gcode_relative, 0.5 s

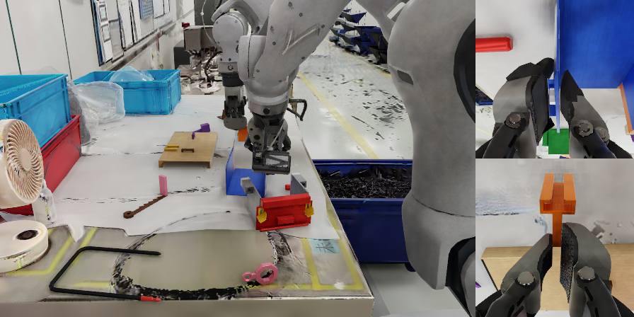R 430 -241 69, -7 -1 -100, 14 99 -2, 6. L 372 -10 55, -4 -28 -96, 99 -14 0, 3. Camera 447 791 400, -2 -93 -38, -100 2 0

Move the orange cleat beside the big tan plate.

T1 G91 G1 X-3.3 Y-9.2 Z-15.1 A0.0 B0.0 C0.0 S0.0
T2 G91 G1 X0.0 Y0.0 Z0.0 A0.0 B0.0 C0.0 S0.0
